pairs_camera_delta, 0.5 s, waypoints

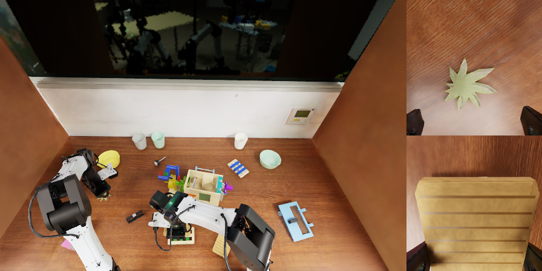R -107 376 752, -10 65 76, 0 -76 65, 65. L -487 264 874, -3 69 72, 80 45 -40, 75. Camera 886, 3 -69 -73

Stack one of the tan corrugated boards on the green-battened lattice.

R: position x=+10 y=+21 z=+11 rotation rx=-1.6 ry=+1.2 rz=-3.8 grip=-5 | L: position x=+0 y=+0 z=+1 grip=-1
